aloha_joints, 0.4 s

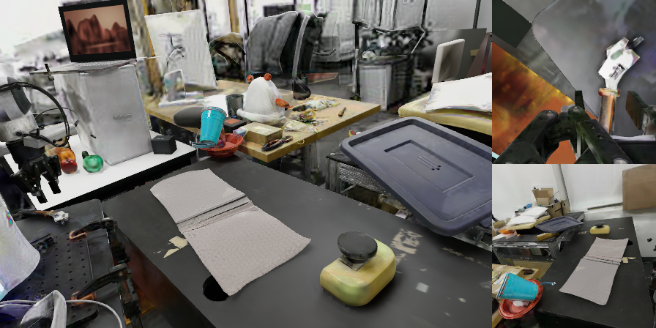R joints 34 1 37 -169 -24 163 -48, 83 280 77, 7 -11 -99, -62 -78 5, 48. Camera 224 -651 477, 41 81 -43, 87 -49 -9
[0.595, 0.015, 0.654, -2.954, -0.417, 2.847, -0.833, 0.54]

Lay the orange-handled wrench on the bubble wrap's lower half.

[0.592, 0.037, 0.641, -2.940, -0.475, 2.852, -0.773, 0.55]
